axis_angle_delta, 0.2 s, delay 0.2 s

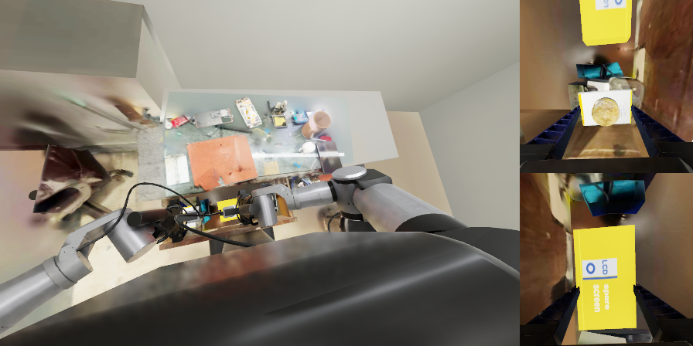R 115 -8 -132, -1 34 -94, 100 3 -1, 91. L 113 221 -78, 1 -24 -97, -100 -2 0, 94. Camera 136 10 628, 18 -20 -96, -16 -97 17

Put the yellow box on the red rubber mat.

right position: 0.0 -0.1 6.4; rotation: 0.22 0.94 -0.27 0.5; gripper: 8.5
left position: 0.0 0.0 0.0; rotation: -0.39 0.05 0.92 0.1; gripper: 8.2
